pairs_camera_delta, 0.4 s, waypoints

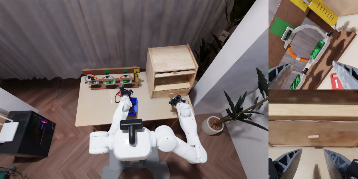R 382 88 1315, -8 -34 94, 99 -11 5, 44. L -89 -19 1345, -4 -60 80, 56 65 52, 73. Camera 1333, -1 -50 -87

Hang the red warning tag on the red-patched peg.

R: grip=+1 | L: position x=-46 y=+44 z=+64 rotation rx=-26.7 ry=+19.6 rz=-16.6 grip=+1
